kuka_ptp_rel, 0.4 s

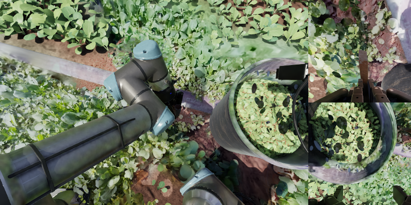R joints 45 -127 110 -96 -71 -41, 376 -365 798, 49 -2 -87, 0 100 -3, 88. L joints 41 -70 107 -128 -119 -274, 376 -117 475, -35 -35 -87, 71 -71 0, 13. Camera 166 -50 1135, 37 3 -93, 3 -100 -2

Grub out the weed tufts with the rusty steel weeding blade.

L: PTP_REL {A1 0.62, A2 2.31, A3 0.76, A4 -2.73, A5 -0.03, A6 0.71}
L: GRIP(0.1)
